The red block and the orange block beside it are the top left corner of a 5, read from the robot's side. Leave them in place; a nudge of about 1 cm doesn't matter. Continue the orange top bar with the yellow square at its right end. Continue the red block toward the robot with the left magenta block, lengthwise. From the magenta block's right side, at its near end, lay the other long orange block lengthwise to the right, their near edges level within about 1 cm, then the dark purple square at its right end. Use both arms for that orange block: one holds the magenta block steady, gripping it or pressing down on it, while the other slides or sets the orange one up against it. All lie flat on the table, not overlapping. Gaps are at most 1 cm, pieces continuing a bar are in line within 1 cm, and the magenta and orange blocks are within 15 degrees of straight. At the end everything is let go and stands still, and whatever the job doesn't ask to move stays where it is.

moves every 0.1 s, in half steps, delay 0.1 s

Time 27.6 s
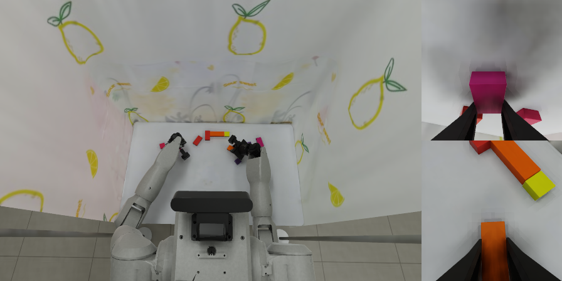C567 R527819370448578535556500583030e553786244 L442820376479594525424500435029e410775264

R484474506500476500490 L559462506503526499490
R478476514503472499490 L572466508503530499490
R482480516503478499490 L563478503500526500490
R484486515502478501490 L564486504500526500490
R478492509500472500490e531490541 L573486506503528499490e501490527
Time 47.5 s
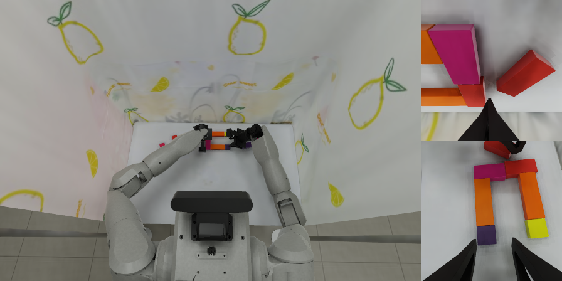C567 R523810376439579504509501600044e583775269 L485816391501594533400500502000e406752298

R504484511502506501500e515494505 L493502514
R503486508e515492505 L492500516
R507486508501504498500 L491498518e497482516
R506490507 L493496514e494480517
R500494504 L497492512
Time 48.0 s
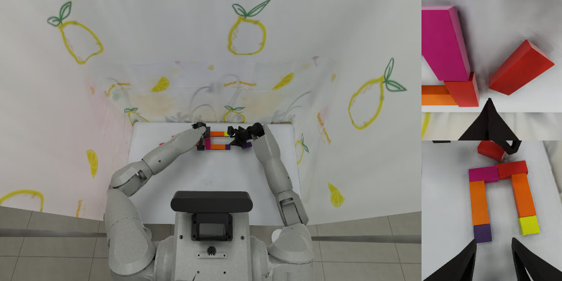C567 R524807378438579507513501599044e585774270 L483817394501594533400500502000e406751300

L496492509
L498496504
L501496503
hold
hold
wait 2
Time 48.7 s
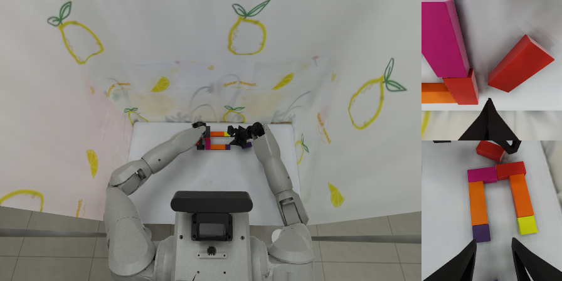C567 R524806378439579507513501599044e585774270 L482817395501594533400500502000e406749301

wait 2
L503510504
L505520504500498500500
L502522505
L510518502
L512512499
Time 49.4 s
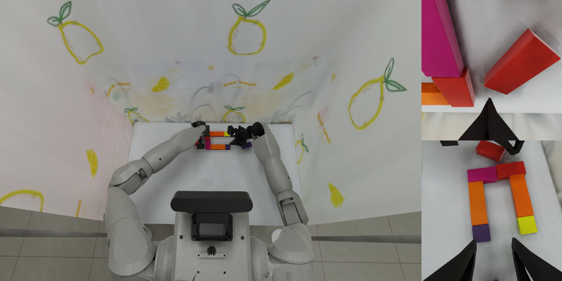C567 R524806379439579507513501599044e585774270 L482819397500594533400501499000e407750302

L512508497
L512504497
L512504497e506494510
L512504499e506492512
L510500502
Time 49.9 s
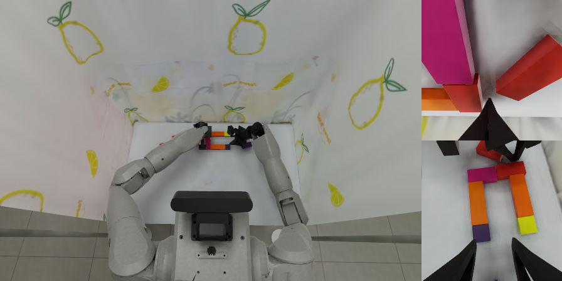C567 R524806378439579507513501599044e585774270 L484821396500594533400500500000e409750302

L509494504
L508496502
L504500500
hold
L498478499
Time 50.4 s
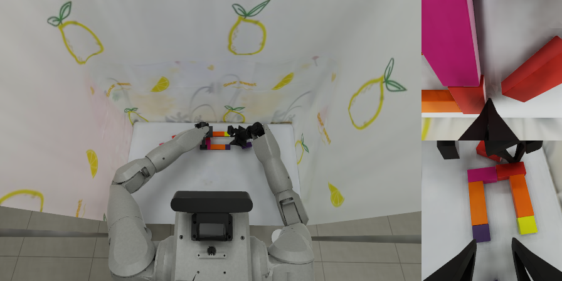C567 R524806378439579507513501599044e585774270 L486821396500594533400500500000e409749303

L494456499
L489426481500492509540
L476408466502482519540
L493442472501488512535
L505482489501498503515
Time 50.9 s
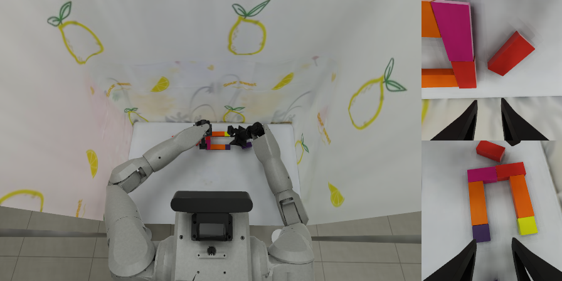C567 R524806378439579507513501599044e585774270 L483806392490594533401492492035e406747303

L501504498
L499506497
L499506497
L499504497
hold
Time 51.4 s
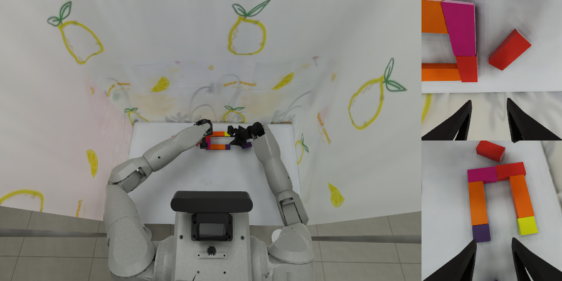C567 R524806378439579507513501599044e585774270 L483805392490594533401492491044e406747304

hold
hold
hold
hold
hold
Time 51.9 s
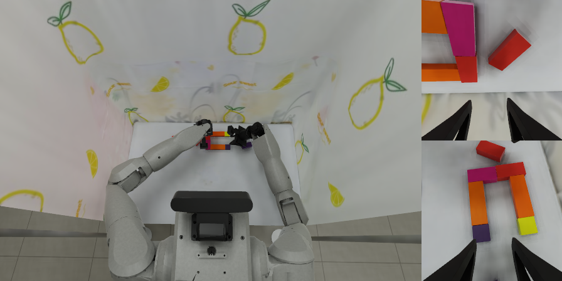C567 R524806378439579507513501599044e585774270 L483805392489594533401492491044e406747304

hold
hold
hold
hold
hold
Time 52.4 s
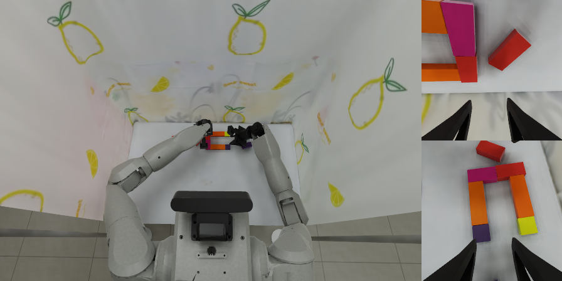C567 R524806378439579507513501599044e585774270 L483805392489594533401492491044e406747304

done
